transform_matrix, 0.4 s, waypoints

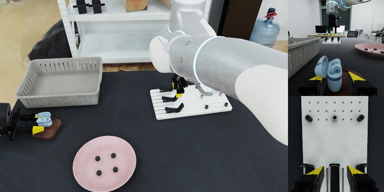R 766 -83 65, 1 0 -100, -99 -16 -1, 40. L 636 419 27, 16 -95 -25, -99 -17 1, 37. Camera 81 34 704, 72 1 -70, 0 -100 -1
right matrix: 0.161 -0.987 0.007 0.766 -0.987 -0.161 -0.001 -0.083 0.002 -0.007 -1.000 0.065; gripper: 0.040
left matrix: 0.049 -0.985 0.165 0.636 -0.250 -0.172 -0.953 0.419 0.967 0.005 -0.254 0.027; gripper: 0.037

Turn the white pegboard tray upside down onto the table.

left matrix: 0.088 -0.980 0.179 0.632 -0.245 -0.195 -0.950 0.458 0.966 0.039 -0.257 0.065; gripper: 0.038
